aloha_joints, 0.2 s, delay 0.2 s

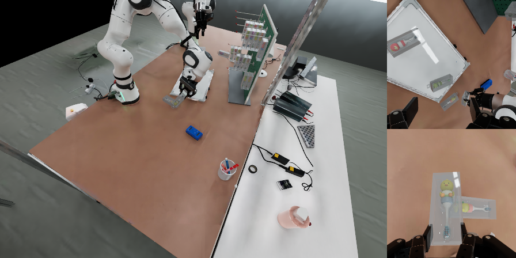R joints 82 34 -60 -125 25 114 96, 396 -375 94, -38 -27 -89, -92 6 38, 46. L joints -63 -21 6 -154 6 173 -118, 293 74 332, 34 -55 -76, 73 -36 58, 77. Camera 851 -1152 876, -24 55 -80, 88 47 6
[-1.100, -0.363, 0.106, -2.692, 0.102, 3.026, -2.066, 0.87, 1.433, 0.600, -1.040, -2.182, 0.432, 1.983, 1.673, 0.51]

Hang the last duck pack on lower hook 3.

[-1.101, -0.376, 0.106, -2.700, 0.102, 3.023, -2.064, 0.87, 1.507, 0.518, -1.011, -2.137, 0.295, 1.941, 1.479, 0.05]
